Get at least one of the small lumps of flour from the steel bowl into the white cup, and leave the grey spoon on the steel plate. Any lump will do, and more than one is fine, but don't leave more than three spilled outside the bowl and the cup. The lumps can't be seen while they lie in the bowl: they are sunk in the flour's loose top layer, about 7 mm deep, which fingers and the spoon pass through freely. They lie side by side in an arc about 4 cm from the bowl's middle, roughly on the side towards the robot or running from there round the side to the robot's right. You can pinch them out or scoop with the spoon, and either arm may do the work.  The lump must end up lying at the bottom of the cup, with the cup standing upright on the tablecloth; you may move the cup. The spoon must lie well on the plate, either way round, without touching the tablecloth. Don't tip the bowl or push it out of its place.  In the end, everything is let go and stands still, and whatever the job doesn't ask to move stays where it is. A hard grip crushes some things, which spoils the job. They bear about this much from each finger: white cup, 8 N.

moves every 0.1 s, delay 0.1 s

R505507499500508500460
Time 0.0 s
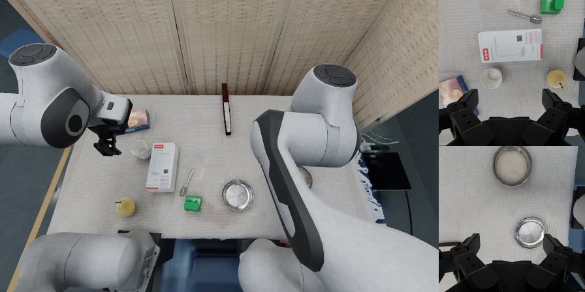C566 R553647309500600497495497400085e546560193 L427643318499600500493500400085e422561199

R510514498500517500460
R519527497501525500460
R527540495501529500460
R536555493501532500460
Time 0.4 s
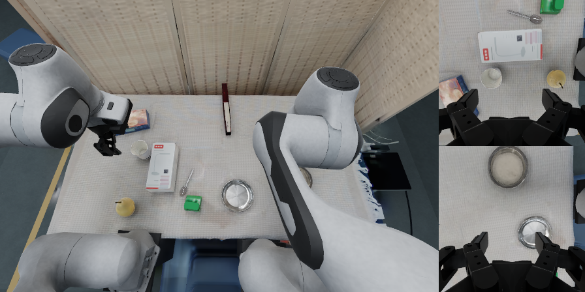C566 R556650309500600498480498402060e544560194 L427643318499600500493500400085e422561199

R542566491500534500460
R545572490500535501466
R547574489499536501475
R545571490499536501484
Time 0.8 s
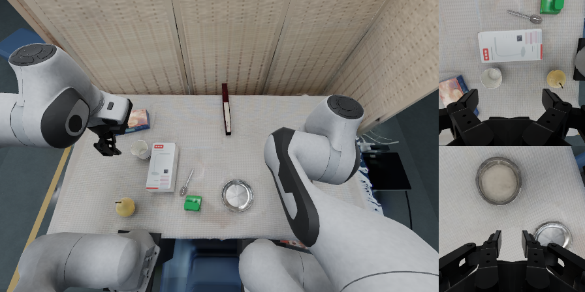C566 R568666307500600500449500414024e541557200 L427643318499600500493500400085e422561199

R544568491499535500492
R539561493499534500500
R535556493499533500500
R528547495499529500500
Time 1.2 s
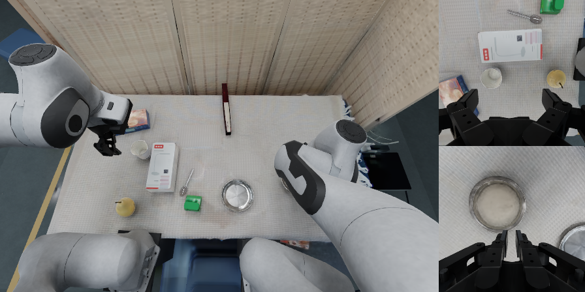C566 R580684304499600501422500437012e543553215 L427643318499600500493500400085e422561199

R524540495499525500500
R517530496499517500500
R513523497499510500500
R508514499499505500500
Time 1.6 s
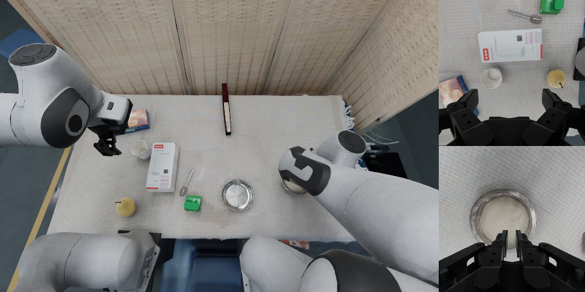C566 R586694303500600501410500456012e548552227 L427643318499600500493500400085e422561199

R506509500499503500500
R505505501
R505504501
R505504501
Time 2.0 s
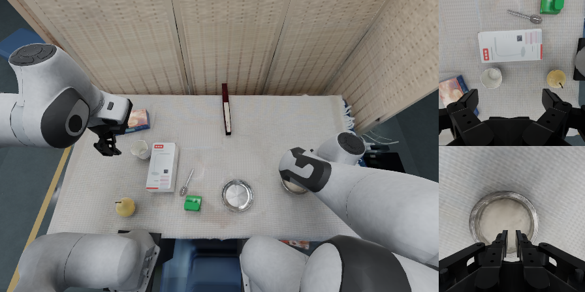C566 R587696303499600500409500458012e550552230 L427643318499600500493500400085e422561199

R504505500
R504505500
R503504500
R502503500
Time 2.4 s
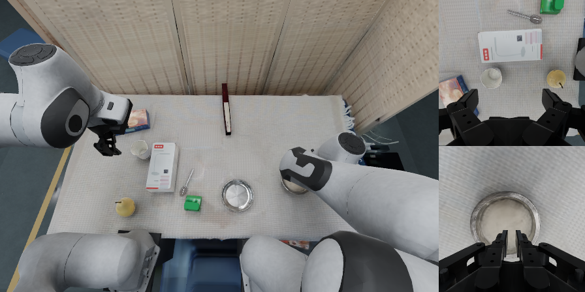C566 R588697303499600500409499459012e550552231 L427643318499600500493500400085e422561199

hold
hold
hold
hold
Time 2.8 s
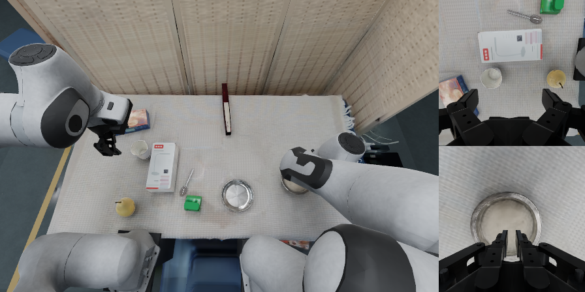C566 R588698303499600500409499459012e551552232 L427643318499600500493500400085e422561199

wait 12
R500504501
R501510502
R501522501
R501532499
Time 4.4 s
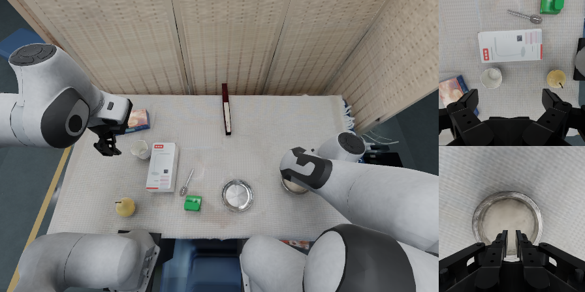C566 R589698304500600501409500459012e551552233 L427643318499600500493500400085e422561199

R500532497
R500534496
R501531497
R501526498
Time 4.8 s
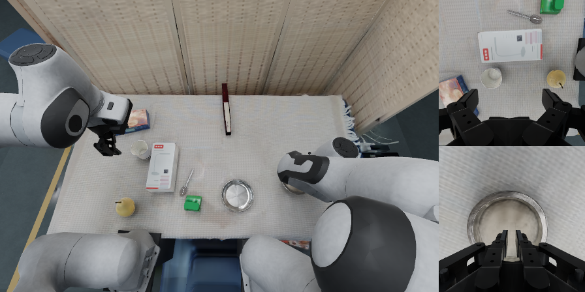C566 R589704303500600501409501459012e555553240 L427643318499600500493500400085e422561199

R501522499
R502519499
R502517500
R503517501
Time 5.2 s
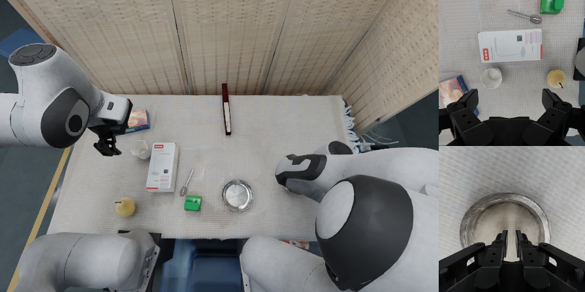C566 R588709303500600500409500459012e558555245 L427643318499600500493500400085e422561199

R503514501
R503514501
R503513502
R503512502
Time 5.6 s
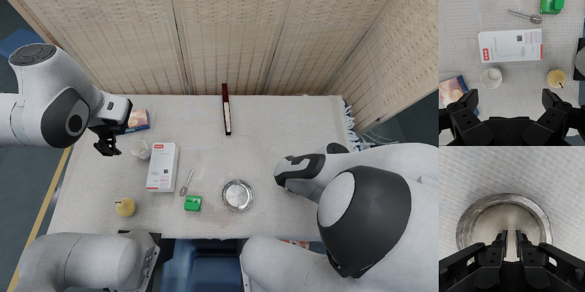C566 R588712302500600500409500459012e559555248 L427643318499600500493500400085e422561199

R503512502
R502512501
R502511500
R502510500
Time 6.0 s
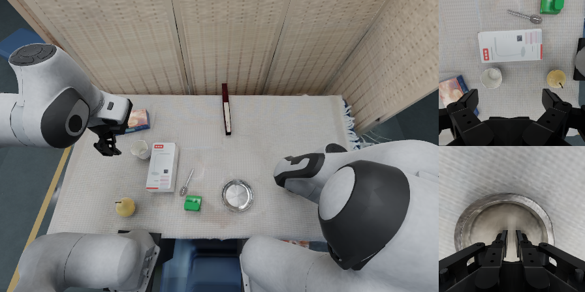C566 R588713303500600500409500459012e560556249 L427643318499600500493500400085e422561199

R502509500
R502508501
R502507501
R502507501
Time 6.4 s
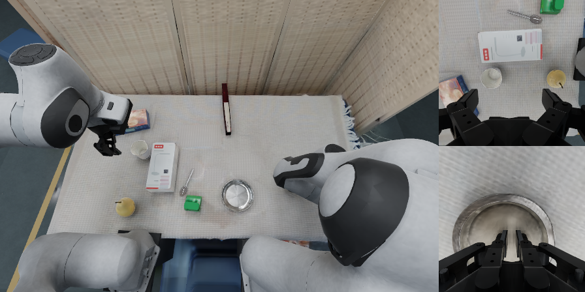C566 R588714302500600500409500459012e560556250 L427643318499600500493500400085e422561199

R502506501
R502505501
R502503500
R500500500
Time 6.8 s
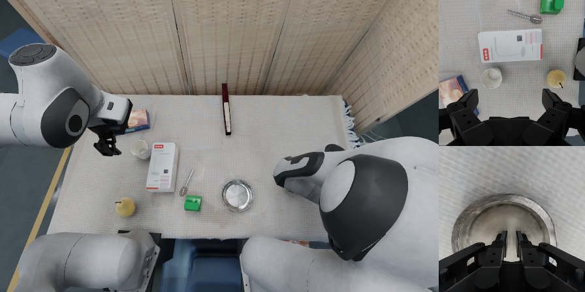C566 R589715302500600500409500460012e561557252 L427643318499600500493500400085e422561199

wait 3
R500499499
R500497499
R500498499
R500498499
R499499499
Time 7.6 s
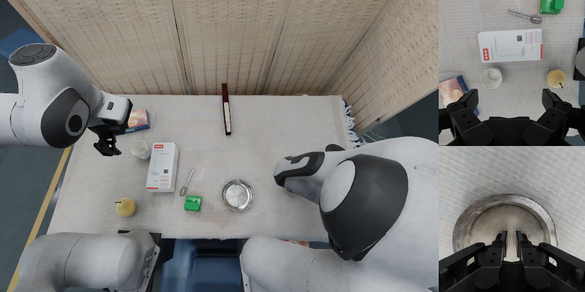C566 R589715303500600500409500459012e561557252 L427643318499600500493500400085e422561199

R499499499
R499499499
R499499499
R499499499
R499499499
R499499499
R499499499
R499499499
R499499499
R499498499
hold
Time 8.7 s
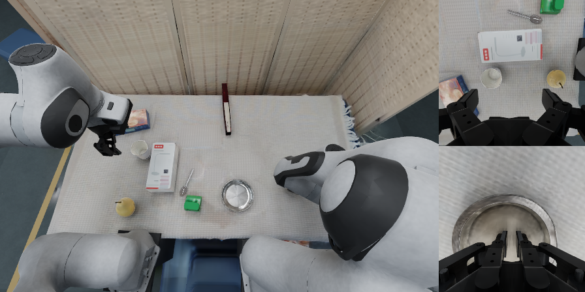C566 R589715302500600500409500459012e561557251 L427643318499600500493500400085e422561199

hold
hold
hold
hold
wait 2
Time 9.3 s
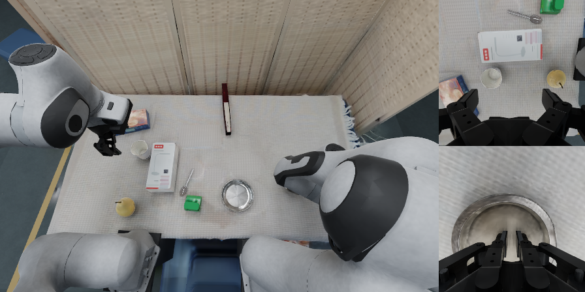C566 R589714302499600499409499459012e561557251 L427643318499600500493500400085e422561199

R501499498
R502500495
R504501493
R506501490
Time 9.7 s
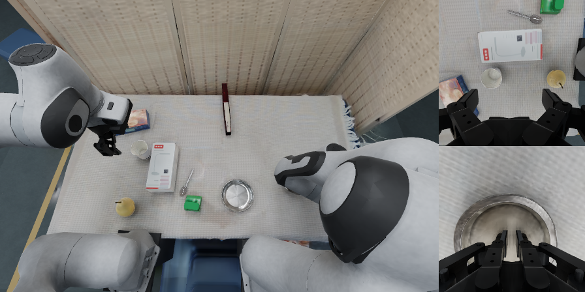C566 R589714302500600500409499459012e561557251 L427643318499600500493500400085e422561199

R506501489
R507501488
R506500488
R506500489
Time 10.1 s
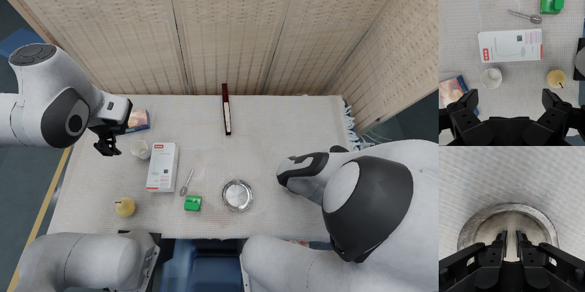C566 R591714300499600499409499459012e562557250 L427643318499600500493500400085e422561199

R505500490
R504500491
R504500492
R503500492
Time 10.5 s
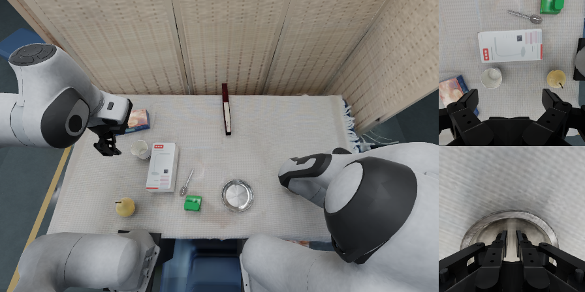C566 R592714299499600499409499459012e562556250 L427643318499600500493500400085e422561199

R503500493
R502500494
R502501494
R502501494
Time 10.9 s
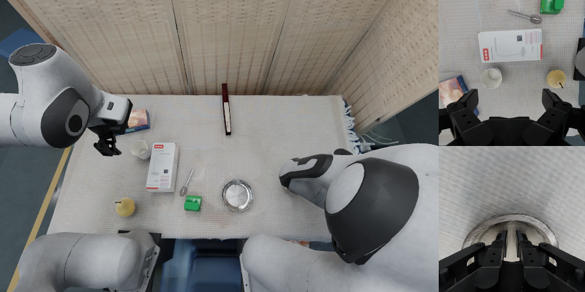C566 R593714298499600499409499459012e562556249 L427643318499600500493500400085e422561199

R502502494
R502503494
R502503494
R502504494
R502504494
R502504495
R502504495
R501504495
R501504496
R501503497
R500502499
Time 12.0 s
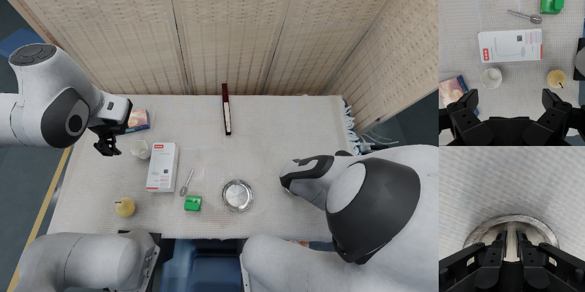C566 R593714296499600499409499459012e562556249 L427643318499600500493500400085e422561199

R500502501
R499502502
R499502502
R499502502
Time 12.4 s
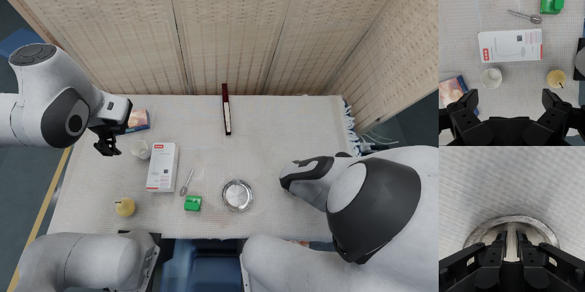C566 R594715296500600500409499459012e562556249 L427643318499600500493500400085e422561199

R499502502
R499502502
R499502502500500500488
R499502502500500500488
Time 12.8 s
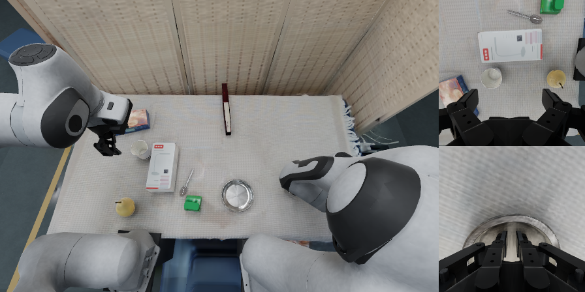C566 R594715296500600500409500459012e562556249 L427643318499600500493500400085e422561199

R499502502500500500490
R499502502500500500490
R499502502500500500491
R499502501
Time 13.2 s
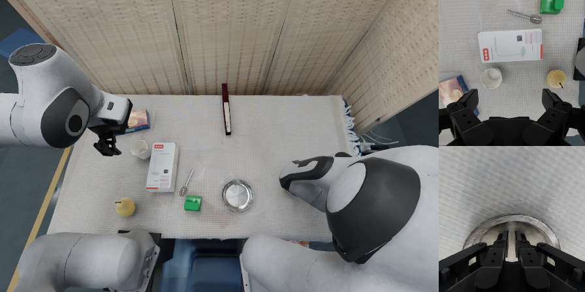C566 R594715296500600500409500459009e562556249 L427643318499600500493500400085e422561199

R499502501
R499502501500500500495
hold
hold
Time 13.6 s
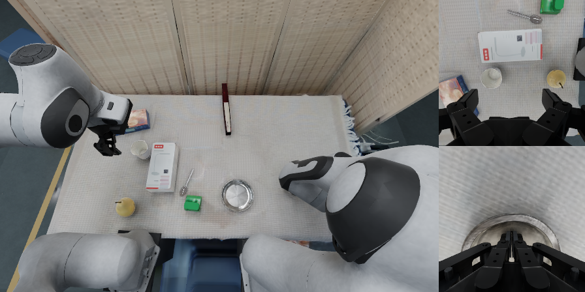C566 R593715296500600500409500459001e562556249 L427643318499600500493500400085e422561199

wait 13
R500499501500500500514
R500496501500500500511
R500497501500500500509
R499497500
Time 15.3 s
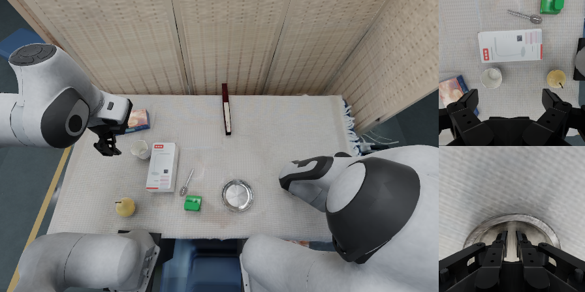C566 R594715296500600500409500459012e562556249 L427643318499600500493500400085e422561199

R500497500
R500497500
R500497500
R500497500
R500497500
R500497500
R500497500
R500497500
R500497500
R500497500
R500497500
R500498500
hold
